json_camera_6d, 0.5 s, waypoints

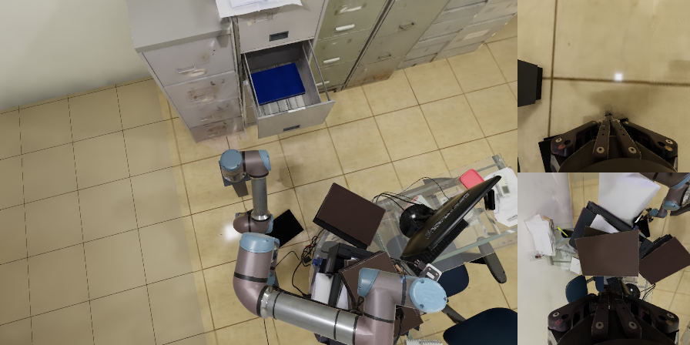R 504 406 901, 33 37 87, -26 -85 46, 1. L 21 515 2229, 3 35 94, -29 -89 34, 0. Camera 2306, 0 -24 -97
{"right": {"position": [0.504, 0.406, 0.901], "rotation": [-0.907, 0.376, 0.189, -0.256, -0.850, 0.461], "gripper": 0.001}, "left": {"position": [0.021, 0.515, 2.229], "rotation": [-0.956, 0.285, -0.072, -0.292, -0.894, 0.341], "gripper": 0.000}}

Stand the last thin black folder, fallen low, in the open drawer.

{"right": {"position": [0.504, 0.406, 0.901], "rotation": [-0.907, 0.376, 0.189, -0.256, -0.850, 0.461], "gripper": 0.000}, "left": {"position": [0.047, 0.479, 2.179], "rotation": [-0.951, 0.299, -0.074, -0.306, -0.893, 0.330], "gripper": 0.040}}
